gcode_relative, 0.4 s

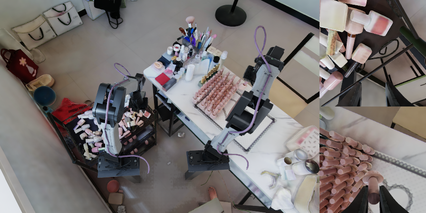R 341 -463 312, 41 -16 -90, -48 -88 -6, 11. L 282 111 127, -17 -10 -98, -7 -99 11, 25. Camera -176 21 1067, 46 -2 -89, -6 -100 -1

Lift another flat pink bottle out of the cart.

T1 G91 G1 X2.1 Y-10.3 Z-37.2 A-0.7 B2.3 C-5.2 S0.0
T2 G91 G1 X-0.8 Y8.4 Z-23.5 A1.0 B-2.7 C-5.8 S26.0
